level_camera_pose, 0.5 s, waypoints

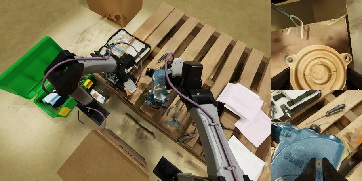R 171 544 265, -15 72 67, 98 0 22, 9. L -40 724 263, 30 91 -27, -74 5 -67, 69. Camera 768, 0 95 32, 100 0 0
R543636316485572567598500522009 L490681316530591473426505433069

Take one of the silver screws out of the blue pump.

R543636316486571569598500521000 L489684312528589463421499439059
